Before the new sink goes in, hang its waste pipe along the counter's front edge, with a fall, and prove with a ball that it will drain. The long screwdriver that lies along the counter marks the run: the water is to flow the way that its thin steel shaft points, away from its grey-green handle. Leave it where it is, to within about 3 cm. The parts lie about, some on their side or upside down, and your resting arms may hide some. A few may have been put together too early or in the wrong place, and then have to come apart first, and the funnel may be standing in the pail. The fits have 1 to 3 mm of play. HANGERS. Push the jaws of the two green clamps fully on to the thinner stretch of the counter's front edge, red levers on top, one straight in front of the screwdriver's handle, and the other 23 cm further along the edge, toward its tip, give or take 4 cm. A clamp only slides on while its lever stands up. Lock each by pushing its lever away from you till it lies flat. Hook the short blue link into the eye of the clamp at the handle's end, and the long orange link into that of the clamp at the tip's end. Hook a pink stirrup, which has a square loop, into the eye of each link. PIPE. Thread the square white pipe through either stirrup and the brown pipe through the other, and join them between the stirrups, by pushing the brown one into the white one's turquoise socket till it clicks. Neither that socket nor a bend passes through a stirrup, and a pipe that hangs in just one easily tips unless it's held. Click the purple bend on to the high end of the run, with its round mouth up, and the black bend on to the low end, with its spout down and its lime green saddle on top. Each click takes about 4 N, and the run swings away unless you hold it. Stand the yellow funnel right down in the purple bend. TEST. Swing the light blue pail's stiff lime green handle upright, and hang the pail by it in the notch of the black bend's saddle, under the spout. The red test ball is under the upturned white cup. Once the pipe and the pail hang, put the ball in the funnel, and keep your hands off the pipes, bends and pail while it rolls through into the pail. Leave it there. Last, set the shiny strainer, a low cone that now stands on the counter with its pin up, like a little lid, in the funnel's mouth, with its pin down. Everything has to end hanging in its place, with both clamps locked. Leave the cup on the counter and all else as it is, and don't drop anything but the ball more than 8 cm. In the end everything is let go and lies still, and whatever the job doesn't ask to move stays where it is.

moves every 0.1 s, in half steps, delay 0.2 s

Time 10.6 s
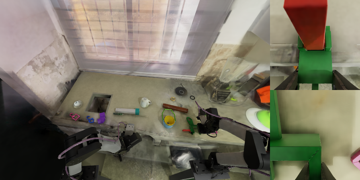C551 R619716332501598519600499500009 L491721331509571569599502485034

L566502478488510483490
L566502478488510483490
L564502478488510483490
L560502478489508485490
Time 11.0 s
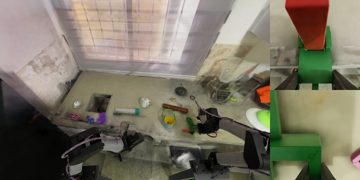C551 R619716332501598519600499500009 L495721331511572569599501484034

L558502479489508485490
L560502478489508485490
L556502479489508485490
L556502479489508485490
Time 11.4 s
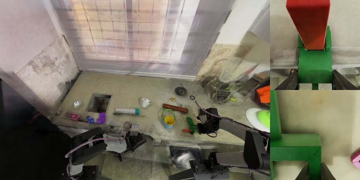C551 R619716332501598519600499500009 L500721330511571569599500483034

L556502479489508485490
L558502479489508485490
L558502479489508485490
L558502479489508485490
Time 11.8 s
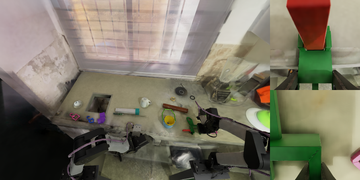C551 R619716332501598519600499500009 L503721330512571569599500483034

L558502479489508485490
L558502477489508487490
L558502479489508487490
L556502477489508487490
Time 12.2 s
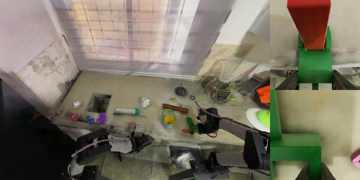C551 R619716332501598519600499500009 L507721329512571569599500483034

L552502479489506487490
L546502480489506487490
L544502480489504489490
L544502480489504491490
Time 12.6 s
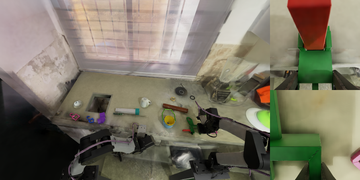C551 R619716332501598519600499500009 L511721328512571569599499483034

L544502480489502493490
L541502482490500497490
L531502485490498499490
L523504488492498501490
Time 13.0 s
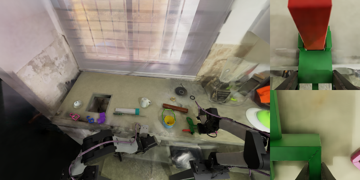C551 R619716332501598519600499500009 L515721328512572568599500484034

L515504491492498503490
L511504491494498501490
L507504489
L505504491
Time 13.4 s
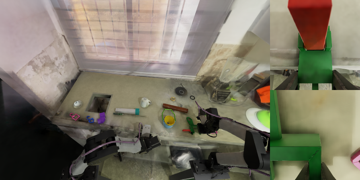C551 R619716332501598519600499500009 L518721328509573568599501486034

L505504491
L505504491
L505504491
L503504492
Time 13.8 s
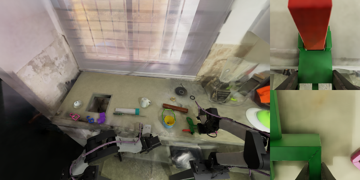C551 R619716332501598519600499500009 L518721328508573568599501486034

L503504492
L503504492
L503504492
L503504492
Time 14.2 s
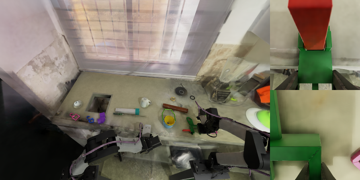C551 R619716332501598519600499500009 L518721328508573568599501487034

L503504494
L503504494
L503504494
L502504498
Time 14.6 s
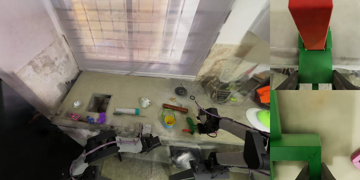C551 R619716332501598519600499500009 L518721327508573567599501487034

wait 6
L495502507
L491500511500500502490
L493498515502498502490
L494496521
